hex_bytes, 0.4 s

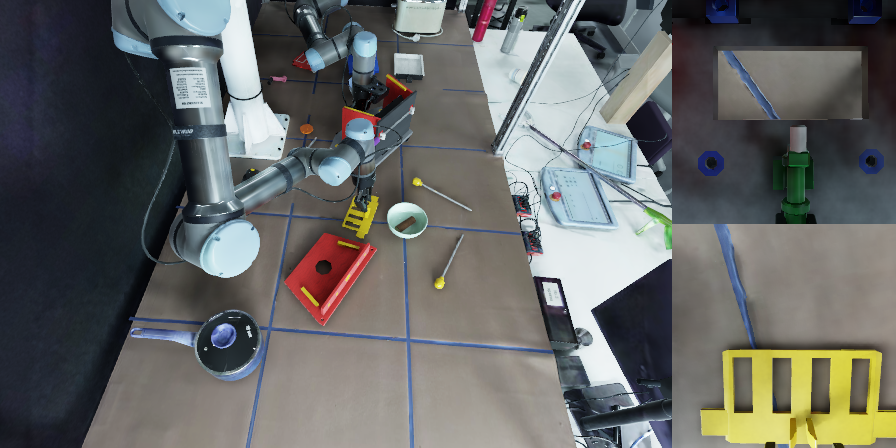R 111 952 743, 13 99 -5, 34 0 94, 41. L 103 930 1147, 0 100 -3, -66 -2 -75, 15. Camera 1024, 1 82 57, 100 -1 0

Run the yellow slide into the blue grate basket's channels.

8018019188008008008797FE7FE848800800800FF9
